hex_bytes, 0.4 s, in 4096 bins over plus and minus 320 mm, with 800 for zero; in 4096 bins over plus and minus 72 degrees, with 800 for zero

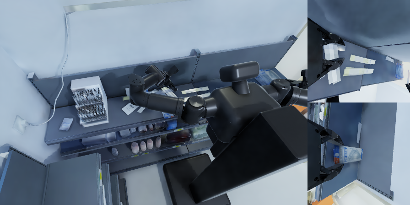R 1024 910 900, -19 56 81, 96 -7 28, 75. L 175 966 888, 53 80 29, 46 1 -89, 51. Camera 1027, 0 80 60, 100 0 0

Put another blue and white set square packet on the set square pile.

7F981E86A8008008006627E07C08447EA7F3807816
